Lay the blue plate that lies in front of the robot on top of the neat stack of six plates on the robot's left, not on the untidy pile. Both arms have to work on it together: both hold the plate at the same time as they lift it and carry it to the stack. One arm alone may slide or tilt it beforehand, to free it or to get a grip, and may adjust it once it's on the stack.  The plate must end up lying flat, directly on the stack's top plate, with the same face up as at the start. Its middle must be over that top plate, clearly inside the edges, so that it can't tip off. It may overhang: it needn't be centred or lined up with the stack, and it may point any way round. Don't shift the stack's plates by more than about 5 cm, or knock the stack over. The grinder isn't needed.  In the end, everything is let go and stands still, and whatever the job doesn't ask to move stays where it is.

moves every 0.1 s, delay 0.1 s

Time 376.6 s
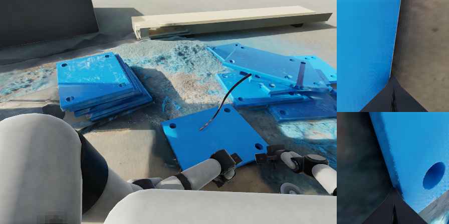C546 R628684355495587549489451586000e608587267 L561682327521596519550506414000e493600276

R494498506 L493499511503499502500
R494496508 L492498513503499502500
R492495510 L490497516504499502500
R493495510 L490498516504499502500
R493495510502499502500 L491498515504498503500
R493495510502499502500 L491498515504498503500
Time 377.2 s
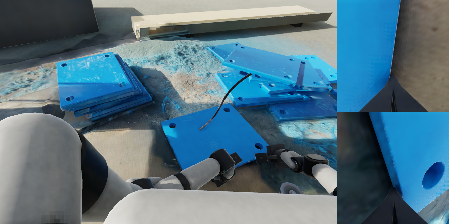C546 R628683355495587549489451586000e608587267 L561682327521596518550505414000e492600276

R493495509 L491497515504498502500
R493495509 L491498515504499503500
R493495509 L491498515504498503500
R494495509 L492497515504498502500
R495495509 L492497515504498502500
R495496508 L491498515504499502500
R495496508 L491498515504499502500
R495496508 L491498514504498503500
R495496507 L492498513504498503500
R496497506 L492498513504498502500
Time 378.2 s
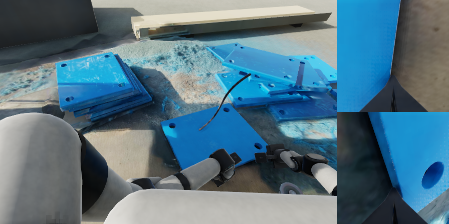C546 R627683356494587549489451586000e607587268 L561682327521596519550506414000e492600276

R497497505 L492499513503499502500
R497497505 L493499512503499502500
R497498504 L493499511503499502500
R497499503 L494499511503499502500
R498499503 L494499511503498502500
R498499503 L494499511503498502500
R498499503 L494499510503499502500
R498500502 L494499510502499501500
R499500502 L494499510502499501500
R499500502 L494500509502499502500
L494500509502499502500
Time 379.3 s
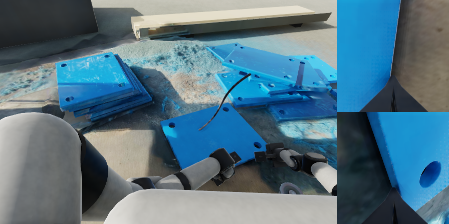C546 R627682357494586550489450586000e607587268 L560681328520596520550507414000e492600277

L495499509
L495499509
L495499508
L495499508
L495500508
L495500508
L495500508
L495499509
L495499509
R499504500 L495500509
R499506500 L495502509
R499508499 L495503508
R500510497 L496504507
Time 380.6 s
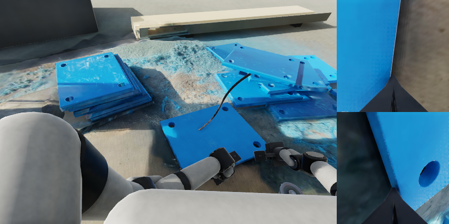C546 R626682358493586551488449585000e607586269 L560681329519596520551508414000e492600277

R499510497 L495503507
R497509498 L493502507502498501500
R500500500500500500500 L500500500500500500500 B500500500
R500500500 L500500500
R503501495
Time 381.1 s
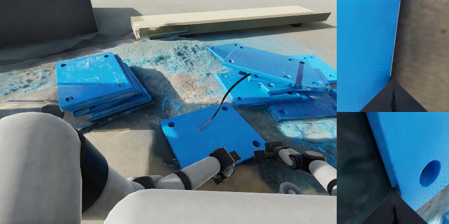C546 R626682359493585551489448585000e606586271 L560681330519596521551508414000e493600277

R505503494
R506504493 L502500499
R506505494 L502500499
R506505494
R506505490 L503500497
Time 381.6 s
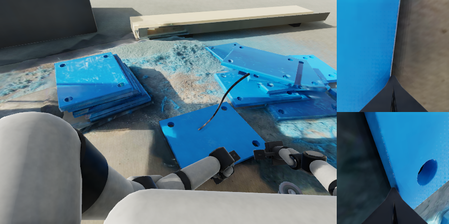C546 R626681359492585552489447584000e606586270 L560681330519596521551509414000e493600277

R506505487 L504500495
R506505486 L504500493
R507507484 L505501491
R508509482497501499500 L505502490
R509510479496501499500 L506502488
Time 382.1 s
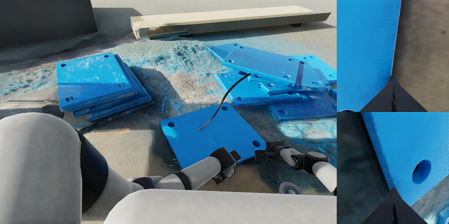C546 R625679360490583555489445582000e608586267 L560680330519596522551510415000e493600277

R510514478495501498500 L505502489
R513518476494502497500 L504504490
R511518479494502497500 L503505491
R510517480495501498500 L503505491
R511516481495501498500 L503504491
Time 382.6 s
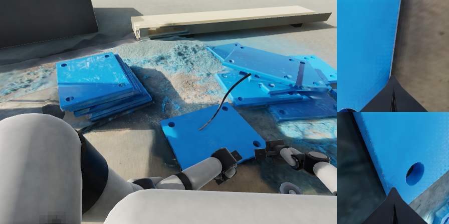C546 R624678359490582556489443582000e609586265 L561680330519596523551511415000e493600276

R511515482495502498500 L503504491
R508512485496501498500 L503504492
R505509490497501499500 L501503496
R503505496 L501502497
R501503499 L501502498
